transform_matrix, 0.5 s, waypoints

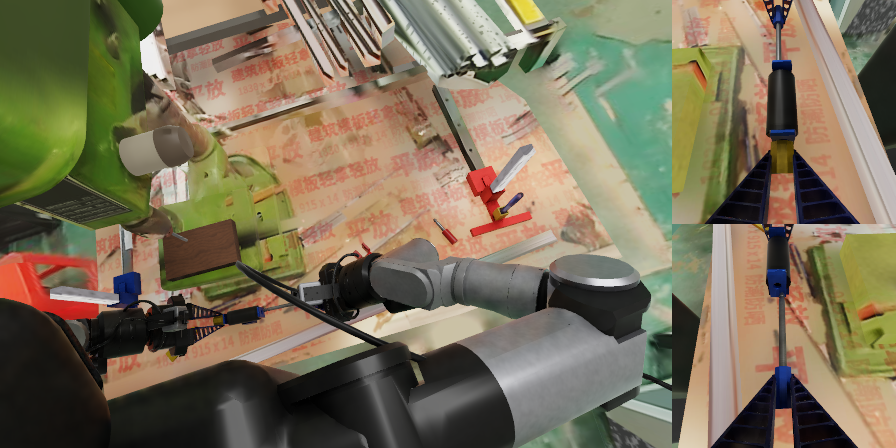R 184 -131 45, 10 72 -68, 99 -13 1, 16. L 207 79 48, -9 -74 -67, -99 13 0, 22. Camera 74 -247 843, 31 1 -95, -31 -94 -11
right matrix: 0.080 0.992 0.097 0.184 0.679 -0.126 0.723 -0.131 0.730 0.008 -0.684 0.045; gripper: 0.016
left matrix: -0.089 -0.992 -0.095 0.207 -0.662 0.130 -0.738 0.079 0.744 -0.003 -0.668 0.048; gripper: 0.022

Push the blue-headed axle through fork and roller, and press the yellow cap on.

right matrix: 0.076 0.992 0.097 0.182 0.674 -0.123 0.729 -0.135 0.735 0.010 -0.678 0.048; gripper: 0.000
left matrix: -0.091 -0.991 -0.099 0.206 -0.650 0.135 -0.748 0.074 0.755 -0.004 -0.656 0.052; gripper: 0.000
